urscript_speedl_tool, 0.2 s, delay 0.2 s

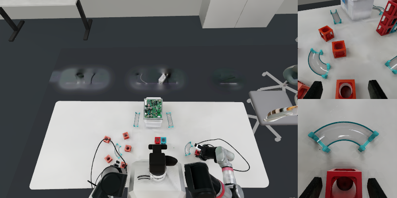R 377 1389 325, -47 85 24, 45 0 89, 66. L -230 1309 216, 31 53 79, 93 0 -37, 66. Camera 1425, -2 86 51, 100 2 0

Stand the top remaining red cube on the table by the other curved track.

speedl(in_tool([0.025, -0.001, -0.050, 0.00, 0.00, 0.00]), a=5) # right
rq_move(56) # right
speedl(in_tool([0.000, 0.000, 0.000, 0.00, 0.00, 0.00]), a=5) # left
rq_move(57) # left
